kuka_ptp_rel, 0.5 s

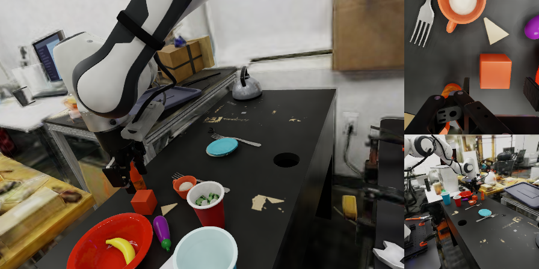R joints 18 49 2 -79 -4 128 2, 693 234 91, -1 -3 -100, -30 95 -3, 67. Camera 231 542 445, 53 -71 -46, -84 -49 -22

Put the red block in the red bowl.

PTP_REL {A1 0.25, A2 -0.20, A3 -0.33, A4 -0.28, A5 0.47, A6 0.18, A7 -0.37}
GRIP(67.2)
